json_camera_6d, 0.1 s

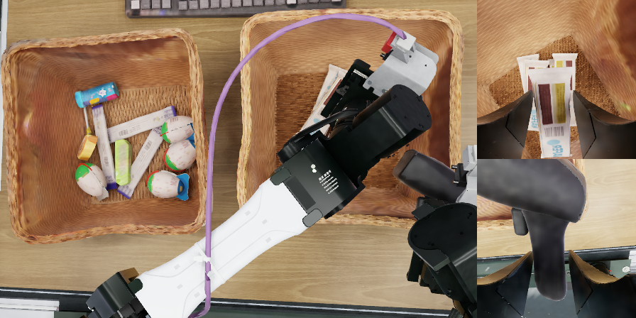R 245 104 592, 13 -37 92, 99 9 -11, 40. L 187 -86 703, 42 -60 69, 85 52 -6, 45. Camera 855, -11 -3 -99
{"right": {"position": [0.245, 0.104, 0.592], "rotation": [0.046, -0.926, -0.376, 0.990, 0.092, -0.107], "gripper": 0.040}, "left": {"position": [0.187, -0.086, 0.703], "rotation": [0.320, -0.611, -0.725, 0.852, 0.520, -0.062], "gripper": 0.045}}

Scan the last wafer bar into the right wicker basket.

{"right": {"position": [0.245, 0.103, 0.593], "rotation": [0.046, -0.926, -0.375, 0.990, 0.092, -0.108], "gripper": 0.000}, "left": {"position": [0.195, -0.095, 0.724], "rotation": [0.294, -0.623, -0.724, 0.849, 0.518, -0.101], "gripper": 0.043}}
